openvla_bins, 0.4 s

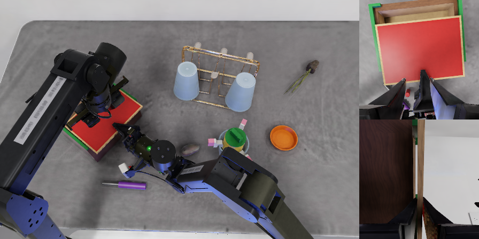R -176 19 833, -79 -54 29, -3 -44 -90, 6. L -196 -18 748, -15 26 95, 71 -64 29, 34. Camera 864, -3 -44 -90

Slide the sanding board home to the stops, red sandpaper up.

128 131 133 126 128 126 0 128 128 128 128 128 128 92
